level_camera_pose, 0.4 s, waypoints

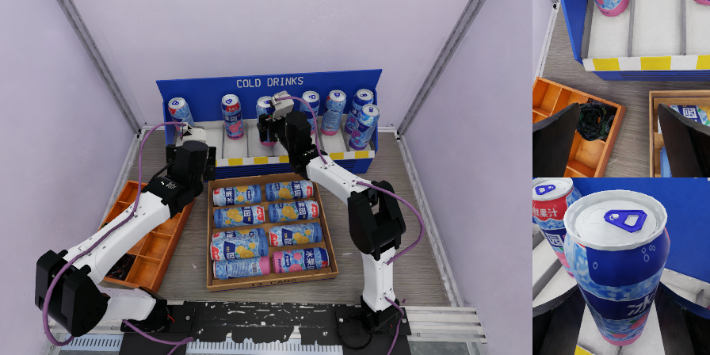R -5 642 653, -46 8 88, 89 0 46, 65. L -236 654 486, -23 43 87, 96 24 14, 79. Camera 892, -1 83 56, 100 2 0
R499660413454508588589500546065 L441663371477543587596524514079

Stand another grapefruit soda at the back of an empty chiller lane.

R491659428454498589589500546024 L441663371477543587596524514080
